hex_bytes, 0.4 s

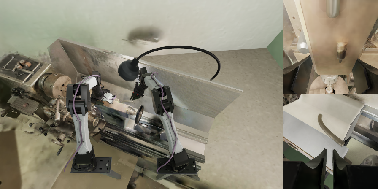R -70 989 561, -55 84 -1, 81 52 -28, 11. L -321 997 554, 4 100 -3, -33 -1 -95, 72. Camera 925, 0 86 51, 100 0 0

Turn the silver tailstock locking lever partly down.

81779B88380A80C7FDE187B87FD7FF8008008006E2
